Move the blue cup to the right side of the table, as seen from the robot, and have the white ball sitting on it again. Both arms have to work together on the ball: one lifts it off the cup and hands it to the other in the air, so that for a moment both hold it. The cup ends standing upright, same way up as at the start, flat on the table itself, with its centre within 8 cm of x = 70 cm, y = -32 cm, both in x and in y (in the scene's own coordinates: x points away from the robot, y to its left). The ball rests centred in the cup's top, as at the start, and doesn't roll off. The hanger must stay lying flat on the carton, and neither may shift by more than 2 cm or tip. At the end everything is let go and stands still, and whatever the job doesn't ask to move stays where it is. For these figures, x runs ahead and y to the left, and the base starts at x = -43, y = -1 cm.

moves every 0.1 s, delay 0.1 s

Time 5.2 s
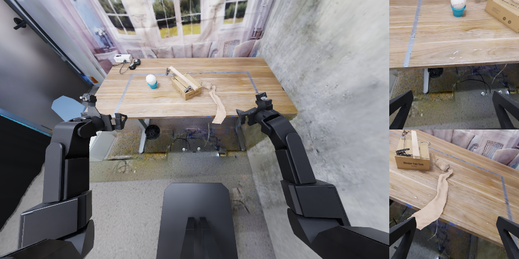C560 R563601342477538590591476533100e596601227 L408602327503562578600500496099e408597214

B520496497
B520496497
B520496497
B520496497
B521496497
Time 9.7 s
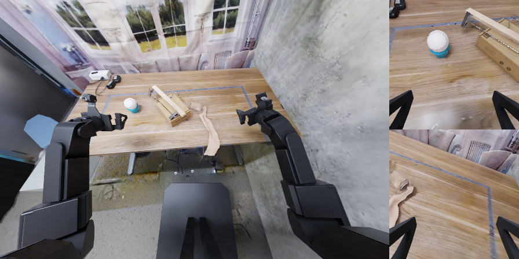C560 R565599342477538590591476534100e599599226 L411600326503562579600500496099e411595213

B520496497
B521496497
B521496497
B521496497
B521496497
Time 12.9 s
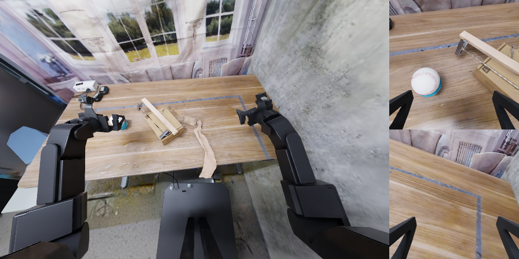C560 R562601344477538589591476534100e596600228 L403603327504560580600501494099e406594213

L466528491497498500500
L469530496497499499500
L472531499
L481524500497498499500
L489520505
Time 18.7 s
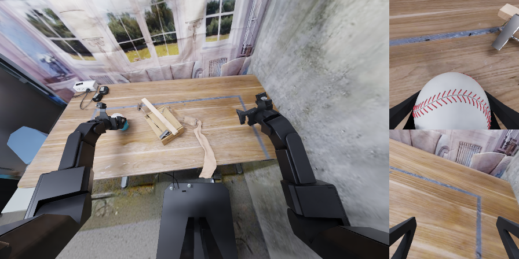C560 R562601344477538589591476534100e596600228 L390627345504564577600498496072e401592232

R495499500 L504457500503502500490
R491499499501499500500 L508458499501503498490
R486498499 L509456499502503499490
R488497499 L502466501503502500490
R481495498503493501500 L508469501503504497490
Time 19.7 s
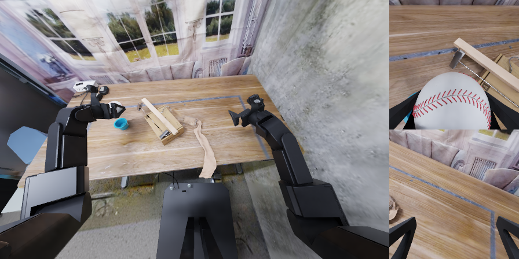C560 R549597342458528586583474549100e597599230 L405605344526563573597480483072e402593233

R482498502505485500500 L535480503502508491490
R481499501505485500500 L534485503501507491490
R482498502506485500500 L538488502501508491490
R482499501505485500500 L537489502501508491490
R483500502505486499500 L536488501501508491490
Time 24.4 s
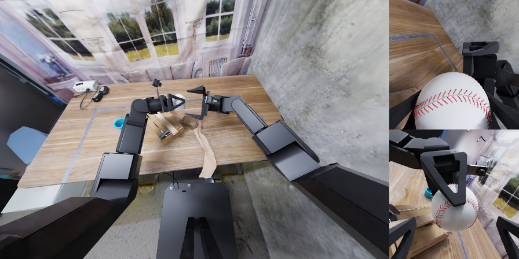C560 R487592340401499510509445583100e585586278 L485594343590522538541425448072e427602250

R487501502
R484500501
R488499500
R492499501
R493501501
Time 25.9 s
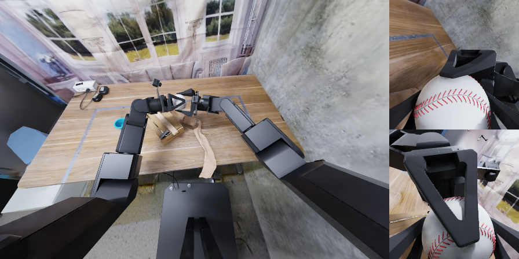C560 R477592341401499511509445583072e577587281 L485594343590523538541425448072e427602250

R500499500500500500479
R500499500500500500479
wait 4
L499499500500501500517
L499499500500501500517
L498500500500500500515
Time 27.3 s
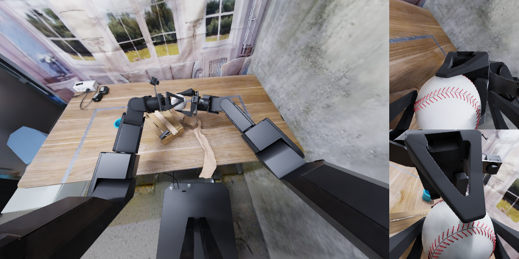C560 R477593341401500511509445583072e578587281 L482591342590522537540426446087e424601250

R525502499 L462503485499498502500
R535504498 L462505486499497504500
R538505499 L462506488499495507513e470490479
R536505499 L462508489499493510513e469488478
R535508500496504499490 L462512489499493513508
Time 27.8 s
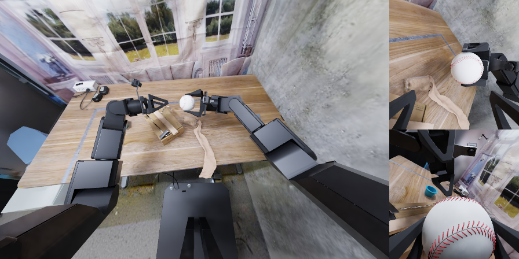C560 R489594341401501510508445583072e585586279 L464591337586528542548429449096e413598242

R535508502494507498490 L465514491499492512500
R533509501492510497490 L464514492499491511500
R530508502490512496490 L462514492499491512500
R527506500489512496490 L463513492499492512500
R526505501490512496490 L463513492499492512500
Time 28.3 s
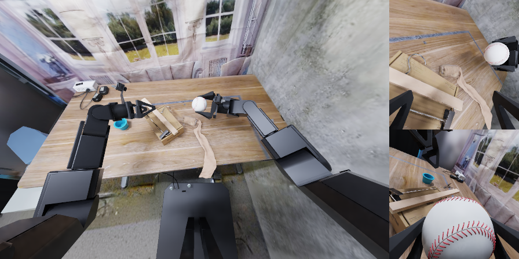C560 R502598344403510524518457588072e593587271 L447596335571546553569442457099e404593234

R528505502490512496490 L462513492499491512500
R528505501490512496490 L462514491499491512500
R528506501490513495490 L464514491499492512500
R527506500490512496490 L463514492499492512500
R527505500490512496490 L463515491499491511500
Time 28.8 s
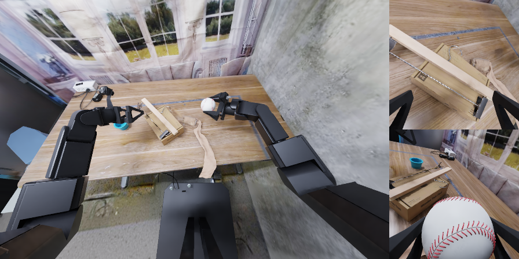C560 R514602346412525541534473590072e595591263 L429602333551559563586460468099e398590227

R529506502490513495490 L463516491498491511500
R529506501491512495490 L464518489498491512500
R528506500490512495490 L464517490499491512500
R528506500490512495490 L465518489498491511500
R527505500490512496490 L465519489498491511500
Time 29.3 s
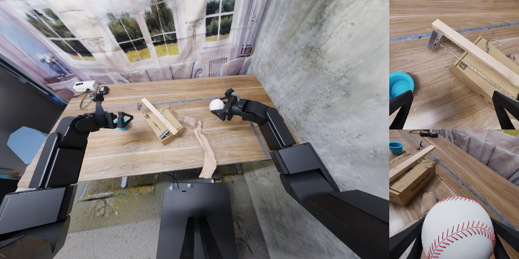C560 R526606348425542552551486585072e597593257 L412608331527567569596480481099e395587220

R527506500490512495490 L464520489498492511500
R527506500490512495490 L464522488498492510500
R527505500490512495490 L463525489497493507500
R527505500490512495490 L464527489497495505500
R528506500491511496490 L466531495497496503500
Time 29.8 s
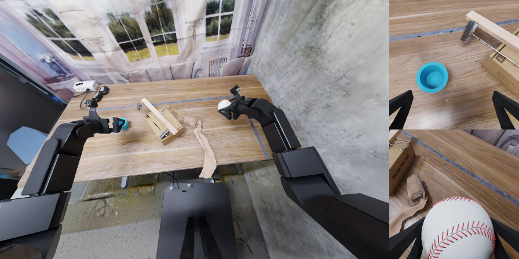C560 R538609350442559556568496573072e597594254 L397614329507568573600498492099e393585217

R527506500492510497490 L471534499496497500500
R520505499495507498490 L481527500496498500500
R516504498498503499490 L488519506497498500500
R515504498498502499490 L496518509
R518505498498502499490 L497519511
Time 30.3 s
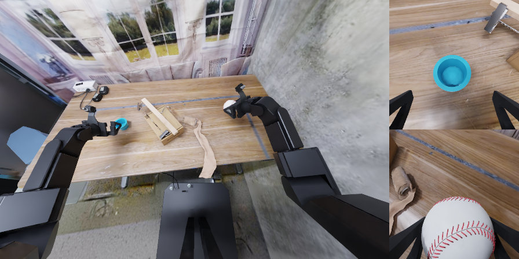C560 R545611351451566557575500566072e597594253 L388624331503569572600500495099e392584219

R516506499 L498519507
R512505498 L499515502
R510505498 L501513501
R508503498 L502513502
R508503498 L503513503
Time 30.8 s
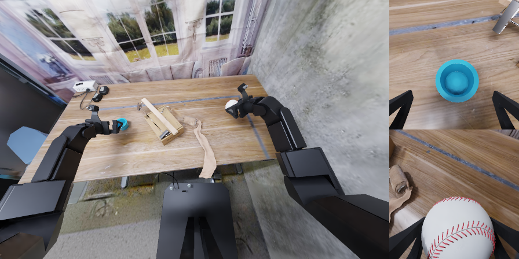C560 R547611351451566557576499565072e599594253 L386627335503570572600501496099e392584224

R508503498 L503513503
R508503498 L503513502
R506503498 L503513503
R503503497 L503511501
R501502498 L503509499
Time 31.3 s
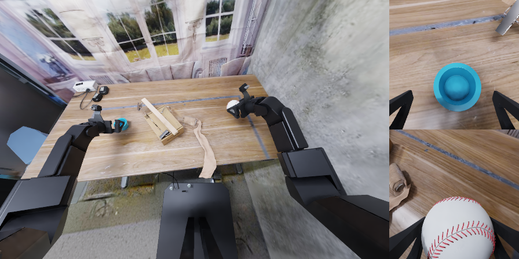C560 R549611351452566557576500565072e600593252 L386630338503570572600501496099e392585226

L502507497
L502507497
L502505498
L501503498
L501502499
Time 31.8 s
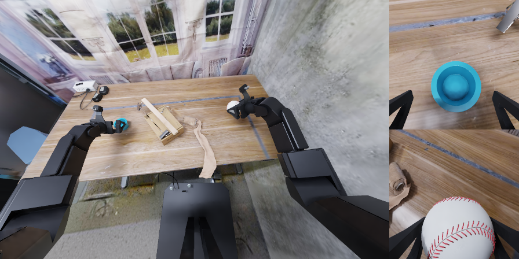C560 R549612351452567557576500565072e600593252 L387632338503570571600500496099e393585227

hold
L500501499
L500500499
hold
L501506504
L502511509
L503512510
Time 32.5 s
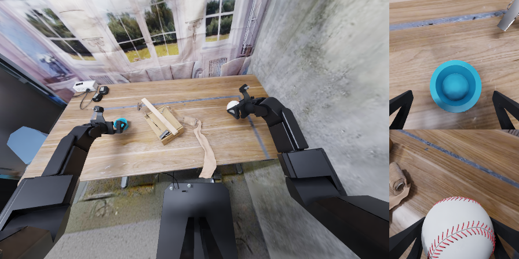C560 R549612351452567557576500565072e600593252 L387633338503571571600500496099e393586228

L502508509500501500500
L500506507
L499505507
L500504507
L501503506
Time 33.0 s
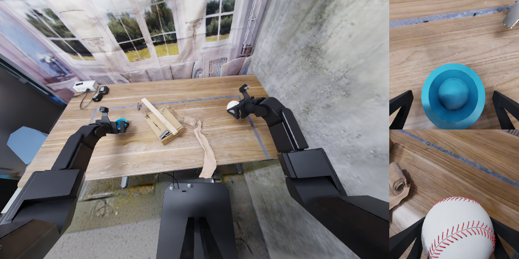C560 R549612351452567557576500565072e600593252 L388638341504571570600500495099e394586232

L501503506
L500503506
L501502506
L500501504500499500460
L500499503501499500460
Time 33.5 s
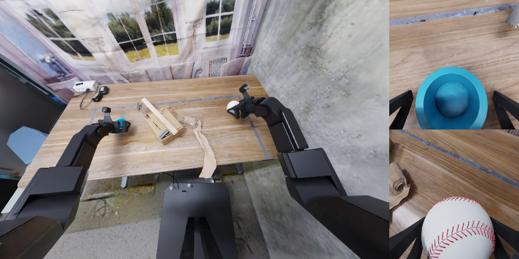C560 R549612351452567557576500565072e600593252 L388640343504571570600499495093e395587234

L500498502501500501464
L499497502500500501477
L499497502500500500477
L499497502501500500477
L499497502
L499498501
L499498501
L499498501
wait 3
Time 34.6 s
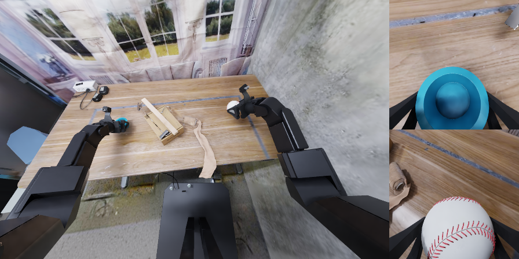C560 R549612351452567557576500565072e600593252 L389640344504571571600500495074e395587235

L500491500
L500482500
L502463501
L501448501
L506437503503501502490
L514437504503501502490
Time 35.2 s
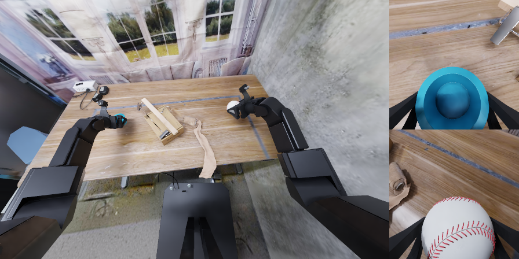C560 R549612351452567557576500565072e600593252 L390625344503573569600500496074e394586234

L527446507503503501490
L531454509503504500490
L535465512503505499490
L538473513503507500490
L541484510502507499490
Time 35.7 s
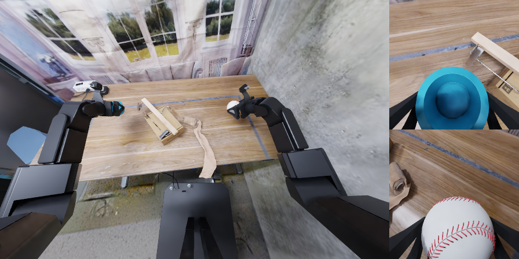C560 R549612351452567557576500565072e600593252 L400607347505572570600501492074e394585236

L540489510502507499490
L540491510501507500490
L540493510501507500490
L541494511501507499490
L540497510501507500490
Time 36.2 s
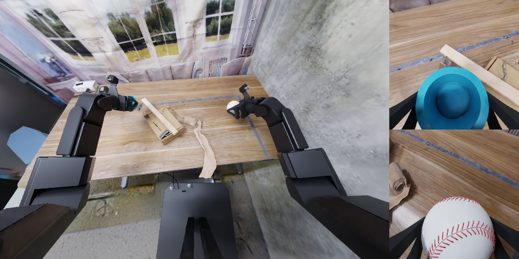C560 R549612351452567557576500565072e600593252 L418604352514571569598500481074e399588244

L540497510501507500490
L540498510501507499490
L540498510501507500490
L539499510500507500490
L539499509500507499490e520506517
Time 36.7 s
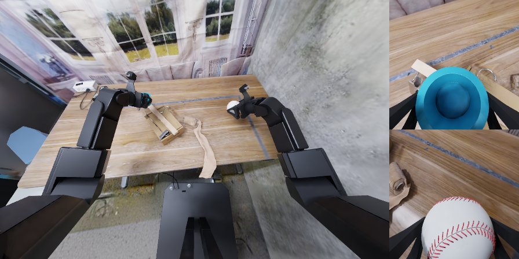C560 R549612351452567557576500565072e600593252 L436603357521570568595500470074e405590252

L538500510500506500490e521506518
L538502510499506499490
L539502510499507499490
L537501510500506500490
L538501510500506500490
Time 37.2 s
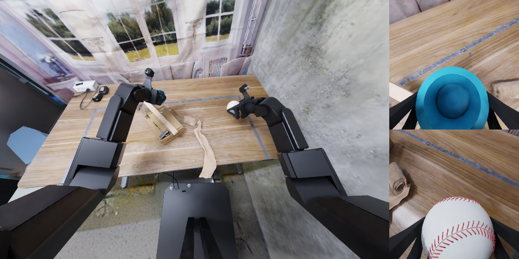C560 R549612351452567557576500565072e600593252 L454602362529570565592500460074e414591261

L539502509499507499490
L538501510499507500490
L537501510500506500490
L538501510500506500490
L539502509499507500490
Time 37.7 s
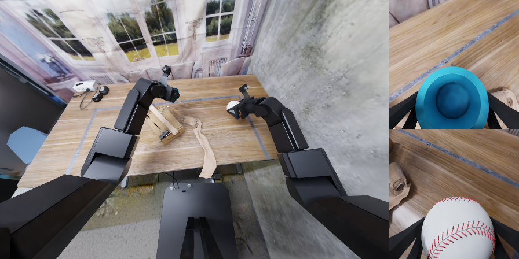C560 R549612351452567557576500565072e600593252 L474602368536571561586500449074e423590271

L538501510500507500490
L537501510500506500490
L538503509499506500490
L538503509499506500490
L537503510499506500490
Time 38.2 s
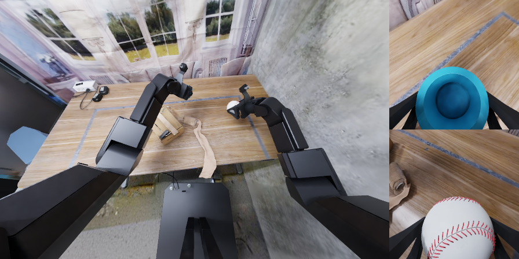C560 R549612351452567557576500565072e600593252 L490602372542570557581500441074e431588279

L537505510499506500490
L536506509499505500490
L536512508499504500490
L536517508
L534519507
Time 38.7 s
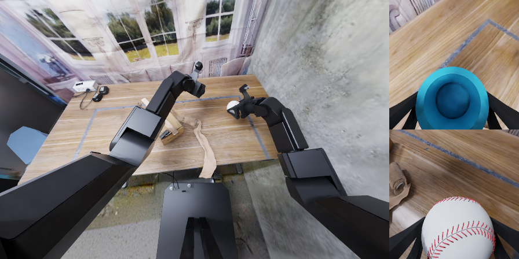C560 R549612351452567557576500565072e600593252 L507604378547570554575500434074e442584287

L530524505
L526529505
L522533504
L518538502497501501490
L514539501
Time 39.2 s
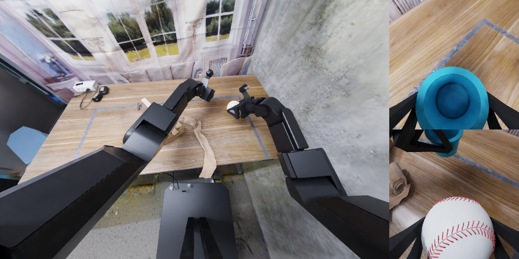C560 R549612351452567557576500565072e600593252 L520616381548569554575500434074e452580291

L508540501
L505539498
L504536497
L502531497
L500527497
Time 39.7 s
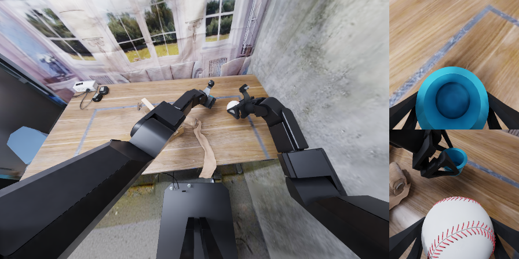C560 R549612351452567557576500565072e600593252 L524632382548569554575499434074e459576295

L500521497
L501517497
L502511498
L502507497
L501503498500500501527
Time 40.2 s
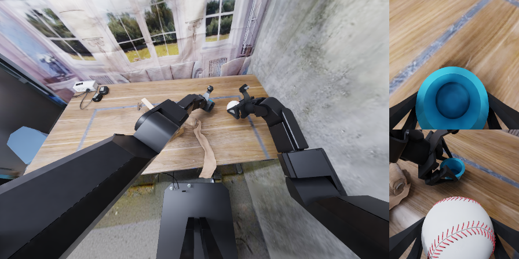C560 R549612351452567557576500565072e600593252 L523640382547571553575499434074e463572298

L502501498500500500527
L502501497500501500523e498498501
L502502496500501500505
L494494492
L488484489
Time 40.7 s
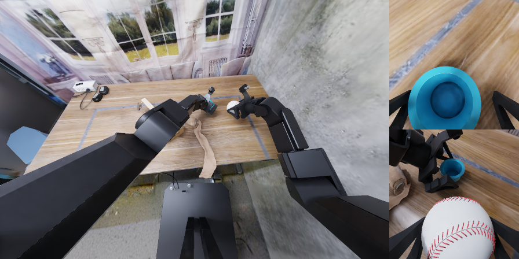C560 R549612351452567557576500565072e600593252 L524639381545573552574502432099e460574296

L482474480501499496500
L481465475501500497500
L481453475503501496500
L480447476503502495500
L477449476503502495500
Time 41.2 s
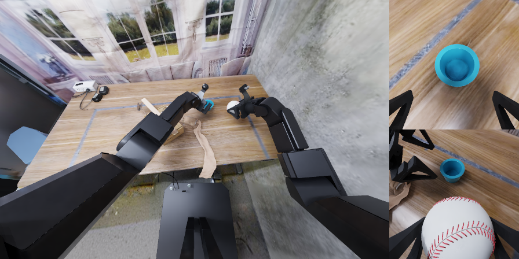C560 R549612351452567557576500565072e600593252 L511625371545573552575501434099e443586284

L474455476502501497500
L477462476501501497500
L482465478501502497500
L488474481500502498500
L491481485
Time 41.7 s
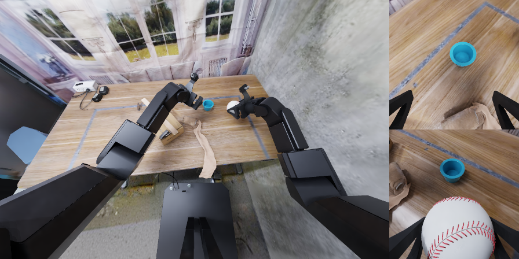C560 R549612351452567557576500565072e600593252 L499608364545571553575502434099e431589277

L498492488499502497500
L502500491499502498500
L504505492498501498500
L505505492498501499500
L505505492497502499500
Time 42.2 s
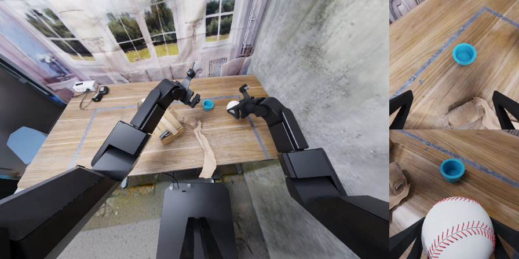C560 R549612351452567557576500565072e600593252 L496603363546570554575502434099e428589276

L506504492498502498500
L503504495
L501504496
L500501498
L501500498
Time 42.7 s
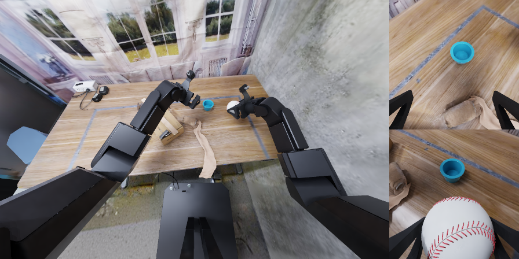C560 R549612351452567557576500565072e600593252 L496604361547571553575500434099e427589275

hold
hold
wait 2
R494501506
R488502512
R478504521
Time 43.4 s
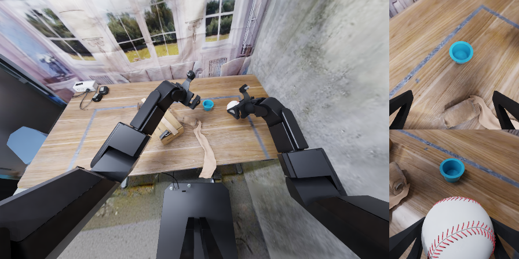C560 R550613352453568557577500564072e598593254 L496604361547571553575500433099e427589275

R467501527
R463502528
R467504527
R469505527
R468505527
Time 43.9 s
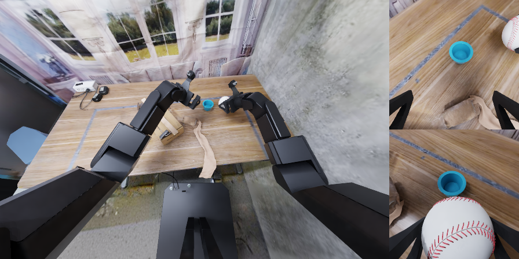C560 R538615364453567558577499564072e590593265 L496604361547571553575500433099e427589275

R467505527
R467505527
R468508526
R468510525
R471516521
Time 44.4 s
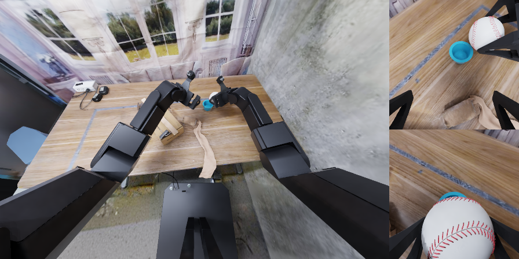C560 R526619377452566558577499564072e580589277 L496604361547571553575500433099e427589275

R475520518
R481523513
R485523509
R489519504
R491515502
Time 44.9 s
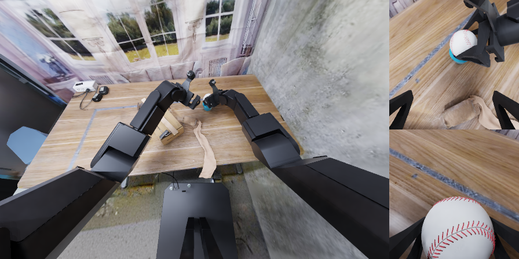C560 R520629382452566558577500564072e574585284 L496604361547571553575500433099e427589275

R492509502
R491504503
R491500502500499499529
R491499500499499499529
R491499499500499499525
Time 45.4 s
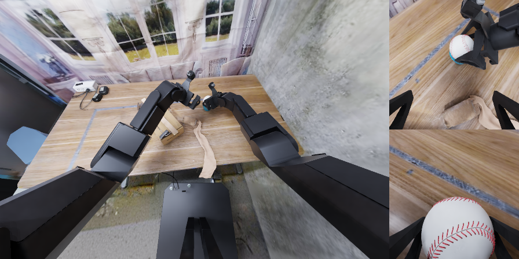C560 R520633383452566558577500563085e573584286 L496604361547571553575500433099e427589275

R491497499500499500506
R493493495
R498488492
R507477486
R516473479
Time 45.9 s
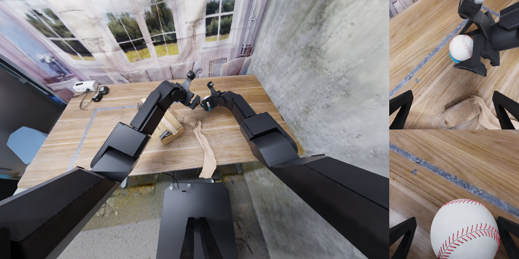C560 R518630381453568556577500564100e574585284 L496604361547571553575500433099e427589275

R526467476
R525460475503500500500
R519459478504500501500
R516463480504500501500
R513474483
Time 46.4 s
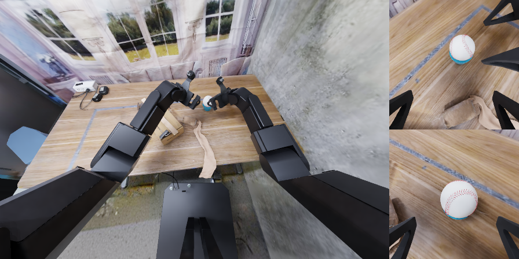C560 R528616370453568556577500564100e582592273 L496604361547571553575500433099e427589275

R512481486
R508490492
R504496496
R502501497
R502501497
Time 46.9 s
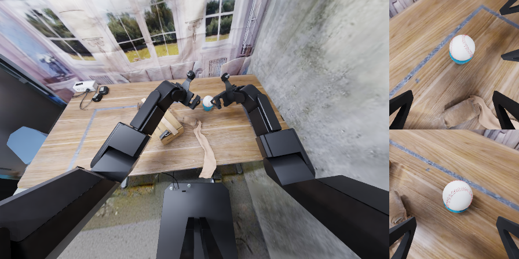C560 R531609366453567557577499564100e585593269 L496604361547571553575500433099e427589275

R502501497
R502500499
hold
hold
hold
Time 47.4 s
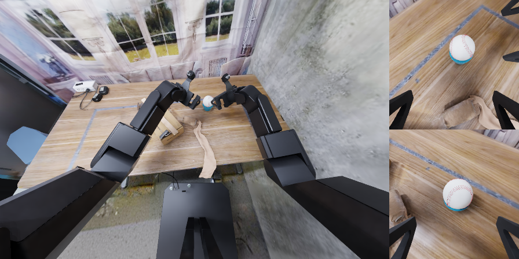C560 R532609366453567557577500564100e585593268 L496604361547571553575500433099e427589275

hold
hold
hold
hold
hold
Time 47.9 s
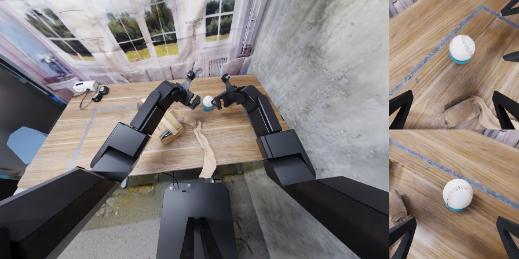C560 R532609366453567557577500564100e585593268 L496604361547571553575500433099e427589275

hold
hold
hold
hold
hold
